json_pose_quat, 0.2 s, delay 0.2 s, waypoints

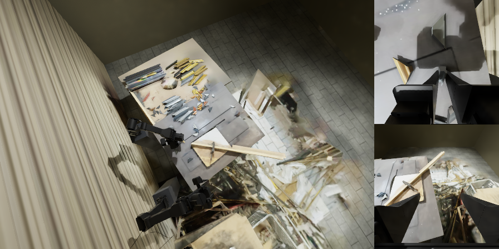R 356 -314 326, 77 -4 -64, -3 -100 2, 86. L 259 87 62, -1 -17 -99, -99 17 -2, 10. Camera 296 -107 1340, 10 22 -97, 91 -42 0
{"right": {"position": [0.356, -0.314, 0.326], "rotation": [0.016, 0.904, -0.010, 0.427], "gripper": 0.086}, "left": {"position": [0.259, 0.087, 0.062], "rotation": [0.058, 0.642, -0.762, 0.062], "gripper": 0.010}}

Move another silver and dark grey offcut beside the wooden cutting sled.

{"right": {"rotation": [0.016, 0.904, -0.009, 0.427]}, "left": {"rotation": [0.058, 0.646, -0.759, 0.061], "gripper": 0.031}}
